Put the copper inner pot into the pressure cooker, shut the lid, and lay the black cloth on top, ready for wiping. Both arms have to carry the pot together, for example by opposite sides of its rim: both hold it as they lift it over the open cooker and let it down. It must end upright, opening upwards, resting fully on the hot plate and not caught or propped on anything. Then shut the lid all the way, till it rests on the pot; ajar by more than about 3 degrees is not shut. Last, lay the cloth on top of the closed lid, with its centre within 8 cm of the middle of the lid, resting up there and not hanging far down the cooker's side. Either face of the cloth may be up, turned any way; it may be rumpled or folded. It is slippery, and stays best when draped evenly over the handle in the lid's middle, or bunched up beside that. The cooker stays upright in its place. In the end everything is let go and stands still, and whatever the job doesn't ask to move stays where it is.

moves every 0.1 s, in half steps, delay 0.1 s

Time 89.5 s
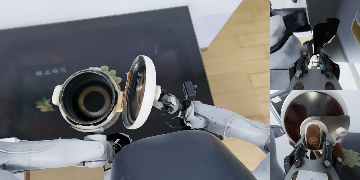C574 R510666291415451521496544590053e627663244 L474731236518598493491509599010e393632232

R479484504496500479490 L484478499498510491491
R487490501497500487490 L488488499499506494491
R487492501499500487490 L488488499499508496491
R481488504497500485490 L485482495497512493491
R477486503496500481490 L482478498498510491491
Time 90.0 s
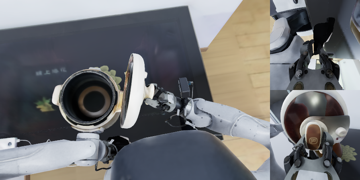C574 R505663291409464521503545589052e629657245 L471726236523597490502510599010e389628225

R477486503496500481490e503474513 L480480498497510493491
R487492503496500489490e502480511 L488488499499506496491
R487492503496500489490 L488486499499506496491
R481492504497500485490 L483482494497512493491
R476490505496500483490 L478480497499512494491
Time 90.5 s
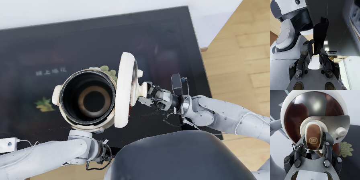C574 R499661292405478522510546588052e630653247 L467722235527595486512511599010e385625217

R474490505496500483490 L478480499499510494491
R483492504496500489490 L486486499499506496491
R485494505496500489490 L485486501498506498491
R481494504497500487490 L480484498497510497491
R478494505495500485490 L477482501499510496491
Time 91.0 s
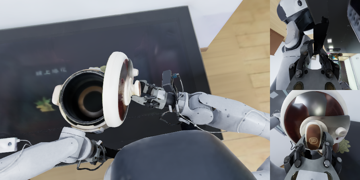C574 R494659292403491522516545588052e628651250 L463718234530594481522512597010e383623209

R476494505495500485490 L477480503501510496491
R478494505497500487490 L479482504499510496491
R480494506497500487490 L478482505500510498491
R480496506497500487490 L476482505500508500491
R480496506497500487490 L479480504500508498491
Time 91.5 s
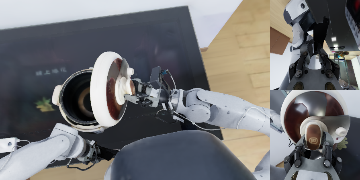C574 R488658293403505522522544587052e625649255 L457713234530593477532513594010e382621203

R480496506496502489490 L479480504500510498491
R480496506497502487490 L475480503500510500491
R483498504496500489490 L472482504502508502491
R485498505496500491490 L470482506503508505491
R482498506496500491490 L475482503501508504491e516436510
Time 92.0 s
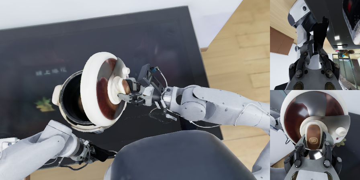C574 R483658293404517522527542587052e621648260 L453708234529592475540512591010e383611202

R480500506496500489490 L474480505501510504491
R480500506496500489490 L472480504501510504491
R480500506496502489490 L472480504503508505491
R482500506496502489490 L473480502503508505491
R487498505495500493490 L482486500502506502491e521452505
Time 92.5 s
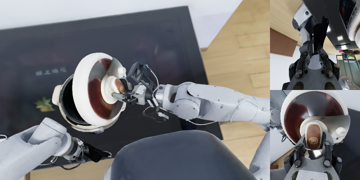C574 R479659294407528522532540586052e615646266 L447703235524594475547511587010e387599203

R487500505495500493490 L483486502501504504491e522456503
R484500507496500491490 L479482502503506507491
R482502506496500489490e475476521 L479478504503508505491
R482502506496502489490 L481478504503506503491e523460489
R482502506496502489490 L476478505505506505491e528450492
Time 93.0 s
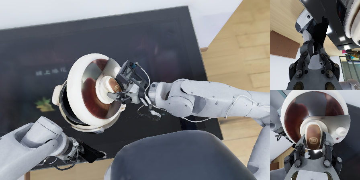C574 R474659294410538521536537585052e609642271 L442698236520595476552510585010e391589201

R482502506496500489490 L474478505505508507491
R486500507498500491490 L483484502503504505491
R486502507498502491490 L485484503503504503491e529458496
R484504507496502491490 L483480504505504503491e542446497
R482504506496502489490 L474478505507506508491
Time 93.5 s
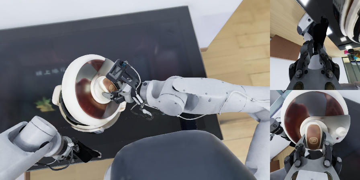C574 R471660294414546521539535585051e603638274 L438694237516597480556508582010e397581199

R482504506496500489490 L478478505505506507491
R482504508496500489490 L482476506505504505491e541458489
R482504508496502489490 L480476508507504506491e553448491
R486502507497502493490 L479484502505504507491
R488502508497502493490 L485484503503504503491
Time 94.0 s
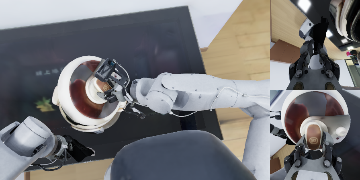C574 R466662295419555520543532585051e595634278 L434688239510598485560506580010e406571196

R486504507498502491490 L485480505506504501491e543466489
R484506509496502489490 L480476508508504502491e556458488
R484506509496500489490 L474476505507504506491
R484506509496502489490 L478478505507504506491
R484506509496502489490 L482478506507504504491
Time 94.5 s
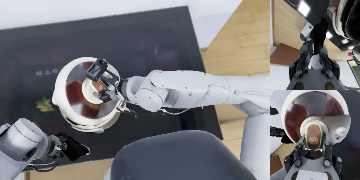C574 R463664295425563519545528584051e588631280 L430683241508599490564503577010e414565191

R488504508498502491490 L487482505e527484488
R488504508498502491490 L487482505504502501491e527484488
R488506508498502491490 L480478506506504501491
R486508509498502489490 L479476510508504500491
R486508509496502489490 L479476510508504500491
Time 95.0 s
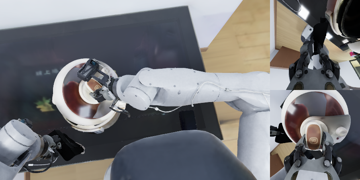C574 R459667295431570519548525584051e581627281 L426678242507600495567499574010e418562186

R486508509496502489490 L479476510508504502491
R486508509496502489490 L479474510508504502491
R488506508498502491490 L484480509506502499491
R488506508498502491490 L482480508506502499491
R488508510498502491490 L482478506506504499491
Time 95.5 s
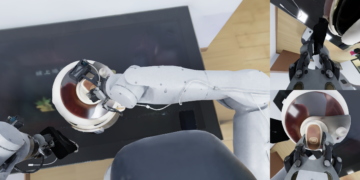C574 R456669296439577518550520584051e573623282 L422673244507600501570495571010e420562180

R488510510498502489490 L480476508507506497491
R488510510498502489490 L479476510507506497491
R486510509496502489490 L477476509507504497491
R486510509496502489490 L480476508507504497491
R490508508498502491490 L482482506
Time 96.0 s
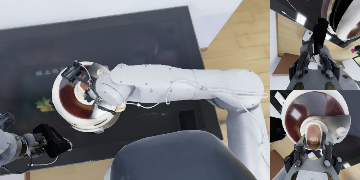C574 R453673296448584517552516584051e564620281 L418667246509599506574489566010e421563176

R492508508497504493490 L482482506504504499491
R490508508498504491490 L482480506505506497491
R490510510498502489490e467482491 L480476508505504495491
R490510510498502489490 L480478508505504495491
R490510510498502489490 L477478509505506497491
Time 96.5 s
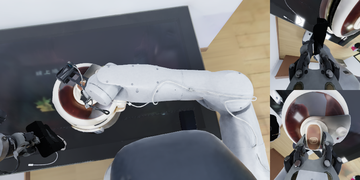C574 R450676296456588516554512583051e556618279 L414662248512599509577485562010e420564173

R490510510498502491490 L478478507505506497491
R492508508497502493490 L482482506505504497491
R494504509497502495490 L484482507503504497491
R496504509499504496490 L484482507503506495491
R496502509 L482482506503504497491
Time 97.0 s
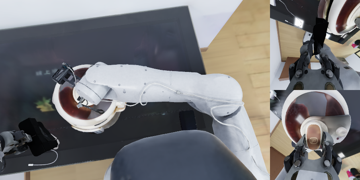C574 R449679296464592515554508583051e549617277 L410658250515598512580481556010e419565171

R496502509498502498490 L483486504501504496491
R496500509 L485486505501504496491
R498500510498502498490 L485488505503504497491
R498500510 L487488503
R498500510498504500490 L489490504500502498491
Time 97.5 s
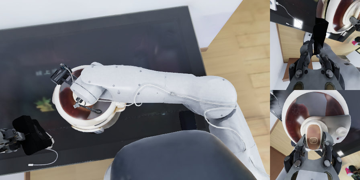C574 R448680296467593515555506583051e546617275 L406654251519597513582477552010e417566172

R498500510498504500490 L489490502
R498498510 L491492502500502498491
R498498510498502500490 L493494503
R498498510 L493496503500502498491
R498498510498504500490 L493496503
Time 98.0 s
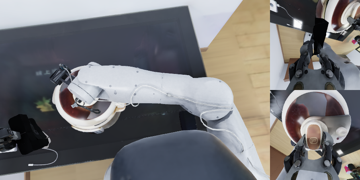C574 R447681297469594514555505583051e544617274 L404652252520597514583476551010e416567172

R498498510 L491494502500502498491e506494511
R498500510500502500490 L491492502e506492511
R498500510498502500490 L490494500498500500491
R498500510498502498490 L492494500
R498500510 L493494503498502498491
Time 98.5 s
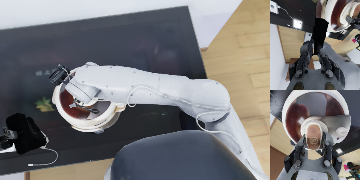C574 R447682297471595514555504583051e541617274 L403650252521597513584475549010e417566173

R498500510 L493492505
R498500510500504500490 L491494504500504500491
R498500510 L493494503
R498498510 L498496502e508492510
R500496508 L498498500e508492510
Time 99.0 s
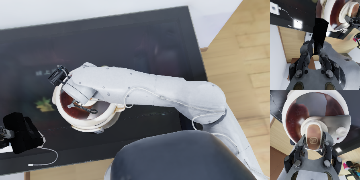C574 R446683297473595514555503583051e540617273 L401649253522597512585474547010e416566174

R500496508 L496500499
R500496508
R500494510
R500496508
R500496508
